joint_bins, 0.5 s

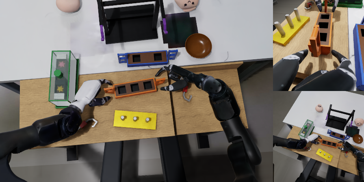R joints -37 -22 22 27 6 9 40, 484 -89 39, -27 85 -45, 96 27 -7, 47, tips -3 88 170, -5 153 186, -15 93 120, -33 96 122, -55 97 120. L joints -64 49 -101 -6 -39 11 35, 461 107 41, -4 -65 -76, 98 -18 10, 41, tips -1 105 160, -1 169 167, 8 104 106, 27 105 107, 46 109 109. Camera 223 20 1014, 23 -2 -97, -7 -100 0

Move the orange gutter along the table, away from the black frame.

128 128 128 128 128 127 128 0 128 137 125 129 108 124 128 128 128 128 128 128 128 128 128 126 128 127 128 126 130 126 0 129 136 126 129 112 127 128 128 128 128 128 128 128 128 128
